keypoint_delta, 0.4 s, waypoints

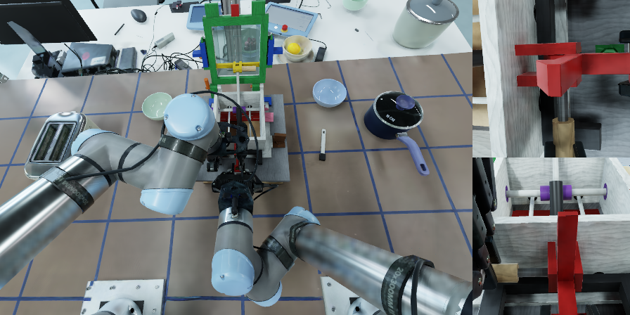R -28 593 235, 1 49 87, 100 1 -2, 25. L -90 585 284, 0 97 26, -2 26 -97, 13. Camera 795, -5 91 41, 100 6 0

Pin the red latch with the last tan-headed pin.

R500500500525500500475500500 L505501500500496513499503487
